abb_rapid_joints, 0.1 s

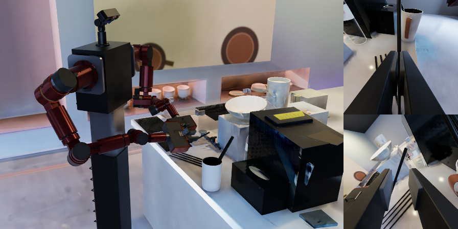R joints 127 -80 33 78 25 -11 -134, 532 -107 212, 65 74 -16, 55 -61 -57, 24. L joints -92 -103 150 -90 29 45 -30, 474 16 131, 67 -56 -49, -62 -78 4, 3. Camera 990 -1675 915, -32 88 -34, 94 34 0
T_ROB_R: MoveAbsJ [126.8,-79.8,32.7,77.9,25.0,-11.2,-133.9], vmax, fine, tool0;
T_ROB_R: g_MoveTo 23.7;
T_ROB_L: MoveAbsJ [-91.7,-102.6,150.0,-90.4,29.3,45.3,-30.0], vmax, fine, tool0;
T_ROB_L: g_MoveTo 2.6;

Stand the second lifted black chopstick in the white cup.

T_ROB_R: MoveAbsJ [124.2,-83.5,33.4,76.3,27.2,-8.0,-132.2], vmax, fine, tool0;
T_ROB_R: g_MoveTo 28.3;
T_ROB_L: MoveAbsJ [-92.9,-97.0,148.3,-90.3,26.8,32.9,-28.2], vmax, fine, tool0;
T_ROB_L: g_MoveTo 0.0;
